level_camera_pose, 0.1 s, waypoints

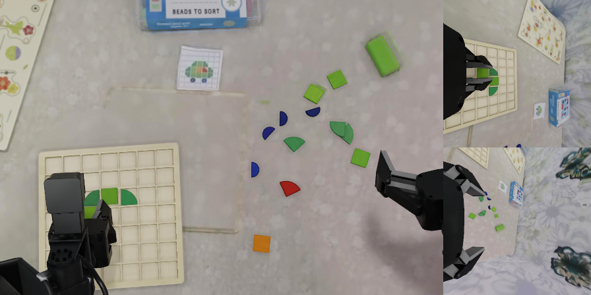R 256 860 202, -14 58 80, 99 1 16, 107. L -199 1044 140, -3 82 57, 100 1 5, 24. Camera 1085, 0 97 22, 100 0 0
R564715301486558580599501516107 L450761285497582557600501505024

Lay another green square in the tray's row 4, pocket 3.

L449762284496582557600500507016
